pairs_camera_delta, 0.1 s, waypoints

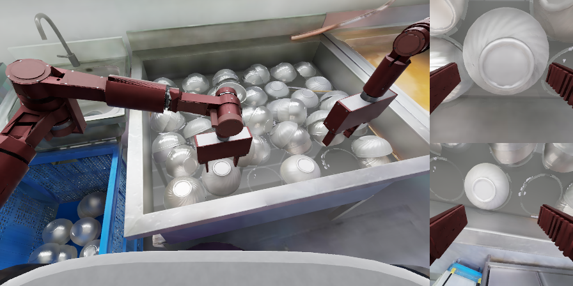R 381 -18 636, 0 60 80, 92 -31 24, 76. L 22 77 702, -1 60 80, 97 -17 15, 92. Base. Camera 582, 1 -60 -80

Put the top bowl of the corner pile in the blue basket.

R: position x=+0 y=+0 z=+0 rotation rx=+0.1 ry=+0.2 rz=+0.3 | L: position x=+1 y=-1 z=+2 rotation rx=+0.0 ry=+0.1 rz=+0.1 grip=-16
